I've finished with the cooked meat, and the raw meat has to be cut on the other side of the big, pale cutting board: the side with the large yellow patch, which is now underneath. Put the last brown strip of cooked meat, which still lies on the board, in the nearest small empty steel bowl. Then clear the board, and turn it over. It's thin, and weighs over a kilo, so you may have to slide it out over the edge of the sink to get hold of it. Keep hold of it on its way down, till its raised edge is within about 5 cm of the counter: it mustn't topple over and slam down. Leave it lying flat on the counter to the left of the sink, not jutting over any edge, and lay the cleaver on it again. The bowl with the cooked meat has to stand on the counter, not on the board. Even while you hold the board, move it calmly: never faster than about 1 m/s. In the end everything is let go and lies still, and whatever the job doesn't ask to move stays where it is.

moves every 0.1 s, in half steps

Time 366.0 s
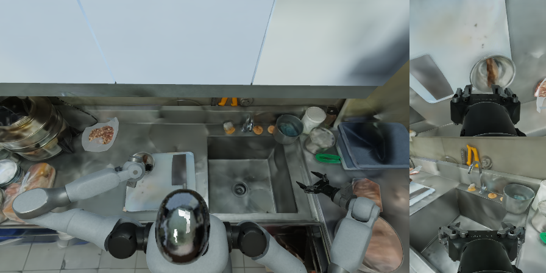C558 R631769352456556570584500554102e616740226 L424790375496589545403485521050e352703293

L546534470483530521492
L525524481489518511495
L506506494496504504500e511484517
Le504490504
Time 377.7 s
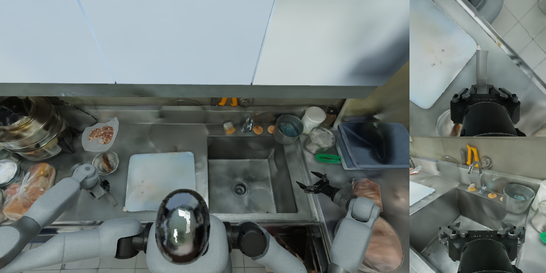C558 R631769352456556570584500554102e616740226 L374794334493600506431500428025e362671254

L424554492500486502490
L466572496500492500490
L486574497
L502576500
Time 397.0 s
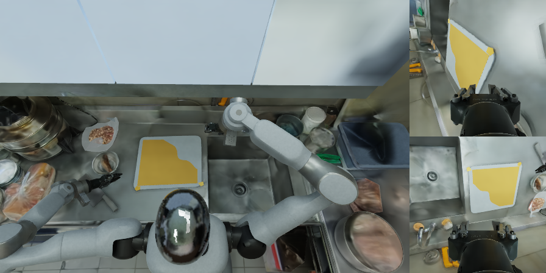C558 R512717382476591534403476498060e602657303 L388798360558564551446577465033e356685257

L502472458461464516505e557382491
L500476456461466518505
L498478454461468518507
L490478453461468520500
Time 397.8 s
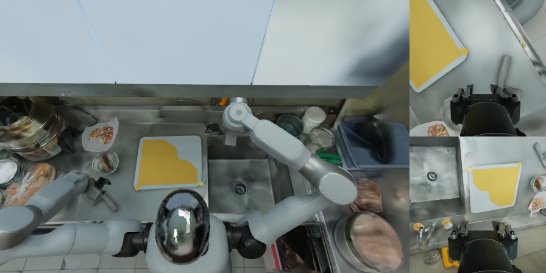C558 R512717382476591534403476498060e602657303 L377793342509596525449526418044e378651263

L457546440478520541507
L461558446482522537505
L478574469489514519500
L497586490494506506500
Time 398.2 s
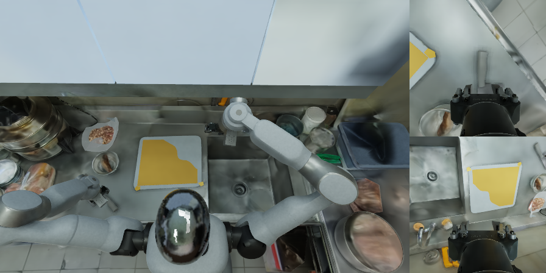C558 R512717382476591534403476498060e602657303 L368806332486598513435501424051e376652275

L496552500
L498514500
L498498504
hold
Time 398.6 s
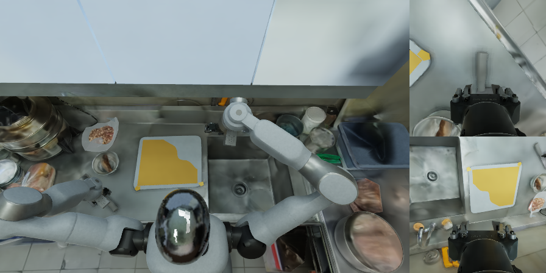C558 R512717382476591534403476498060e602657303 L368811332485598513434500425051e371657279

hold
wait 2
L494522506
L489546509
L492548506
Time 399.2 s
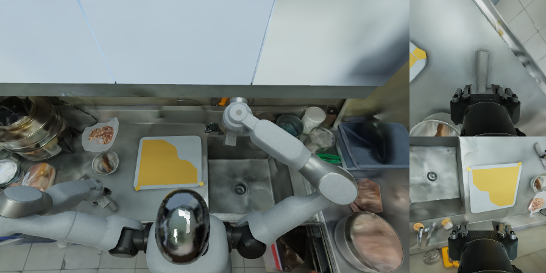C558 R512717382476591534403476498060e602657303 L367815333485598513434500425051e369661281

L494536506
L496518504502498500460
L500508502500498498460
L502504498500500498460
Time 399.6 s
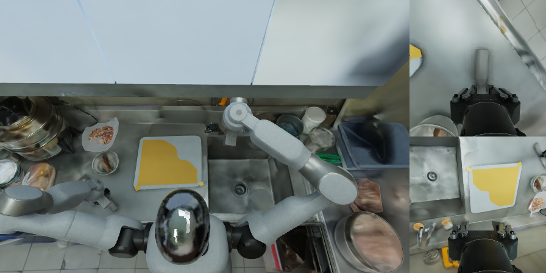C558 R512717382476591534403476498060e602657303 L366819334485598513435500424024e366665283

L502504500500500500476
L502502500500500500476
L502502498500500498476
L502504498
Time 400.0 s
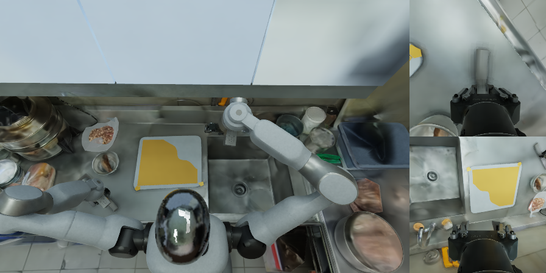C558 R512717382476591534403476498060e602657303 L366819334485598513435500424025e366664282

L502504498
L502502498
L502502498
L502502498
L502502498
L502502498
L502502498
L502502498
L502458498
L502414498
L504386508
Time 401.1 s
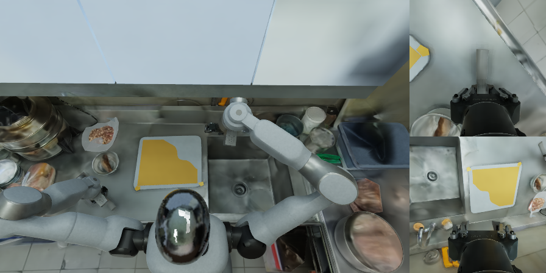C558 R512717382476591534403476498060e602657303 L366808334486598513435501424025e372656278

L512388509
L547410526500504502490
L578430546502506502490
L609464556502508500490
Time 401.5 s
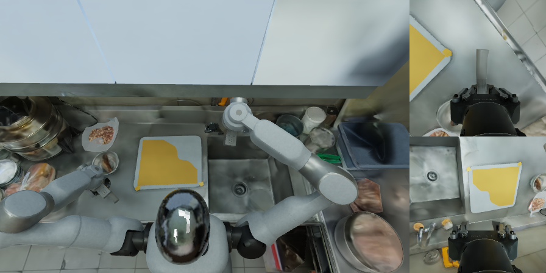C558 R512717382476591534403476498060e602657303 L377792340486598513434500425025e383647274

L611486558500508500490
L619496558500510498490
L617496562500510500490
L617496562500510500490
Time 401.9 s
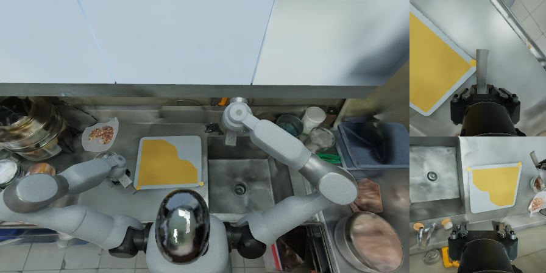C558 R512717382476591534403476498060e602657303 L401791352487598513431500428025e384648289

L615496564502508500490
L613498566502508502490e533516600
L615500564500508502490e539520600
L617502566500508500490
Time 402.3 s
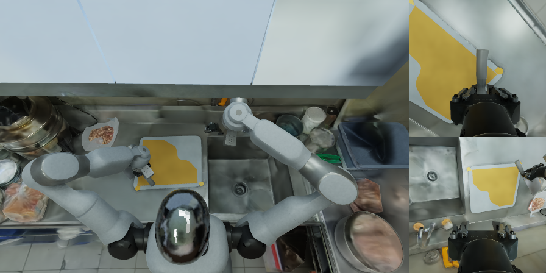C558 R512717382476591534403476498060e602657303 L421791362487598513428500431025e390650307

L615502568502508500490
L615504568502506500490
L615504568502506500490
L609514566502506498490e560536575
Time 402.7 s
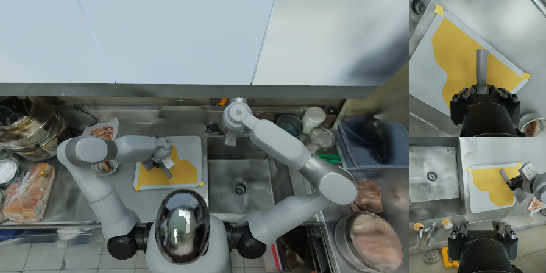C558 R512717382476591534403476498060e602657303 L444793374487598514424499434025e407653324

L601524561502506498490e550550575
L566550542
L537570526
L508582508
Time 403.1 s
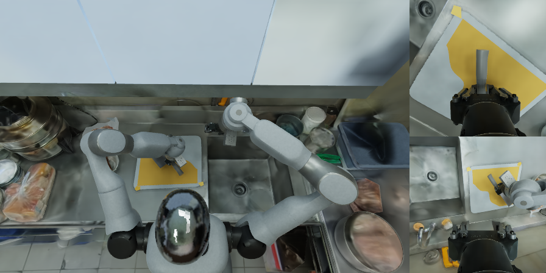C558 R512717382476591534403476498060e602657303 L459805382488598515423501436025e415664339

L502584502e493572550
L498560502e482562537
L502538498
L504516506
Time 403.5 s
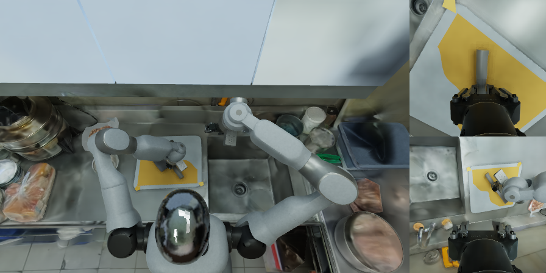C558 R512717382476591534403476498060e602657303 L459816382488598515423500436025e414674345

L502512506
L502504504e492514506
Le490510503
hold
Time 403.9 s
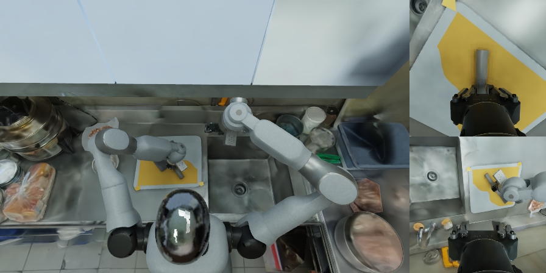C558 R512717382476591534403476498060e602657303 L459817382488598515423500436025e413676346

hold
hold
L500498502500500500524
L500498502500500500524
L502446492500500500524
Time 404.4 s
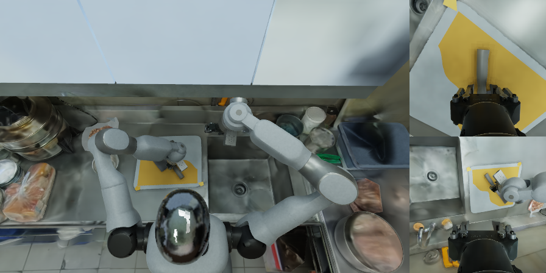C558 R512717382476591534403476498060e602657303 L459815382488598515423500436044e412675344

L503396478500500500510
L484376467502502500523e438434431
L452390451500502500520e416446419
L464442464498500500514
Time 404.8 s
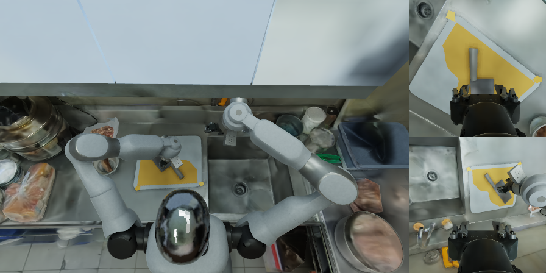C558 R512717382476591534403476498060e602657303 L454793377488598516423501436067e402664333

L491484485
L499506490
L498506492
L498506492
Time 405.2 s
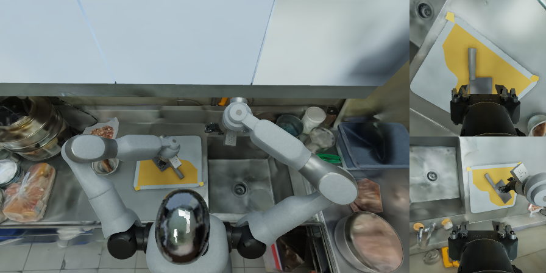C558 R512717382476591534403476498060e602657303 L454792376488598516423501436069e401663331

L498504494
L498502496
hold
hold
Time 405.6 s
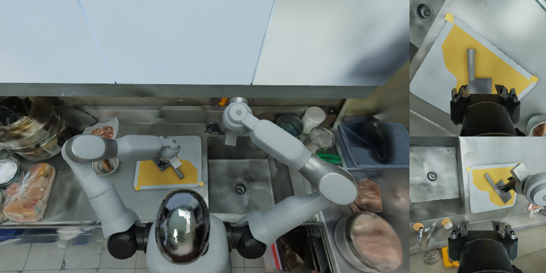C558 R512717382476591534403476498060e602657303 L453792376488598515423500436069e401663331

hold
hold
hold
hold
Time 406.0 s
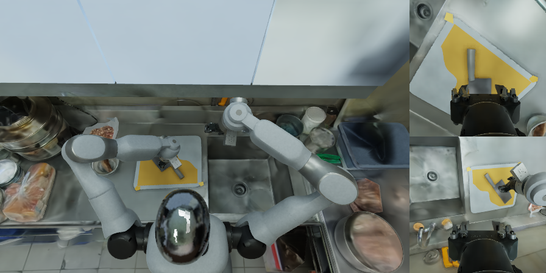C558 R512717382476591534403476498060e602657303 L453792376488598515423500436069e401663331

hold
hold
hold
hold
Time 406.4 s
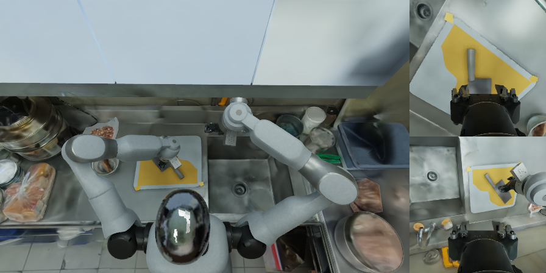C558 R512717382476591534403476498060e602657303 L453793376488598515423500436069e401663331

done
